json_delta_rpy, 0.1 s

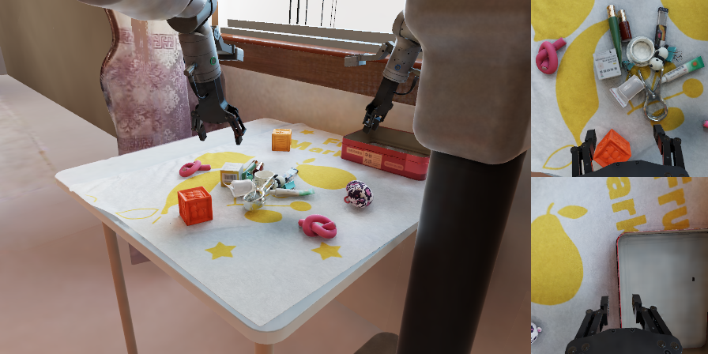R 328 -210 108, 31 2 -95, 8 -100 1, 30. L 403 206 149, 17 -29 -94, -86 -51 0, 72. Camera -225 623 384, 70 -60 -40, -65 -76 0

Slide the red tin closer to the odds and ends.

{"right": {"position": {"x": 5.5, "y": 1.7, "z": -8.6}, "grip": 0.30}}
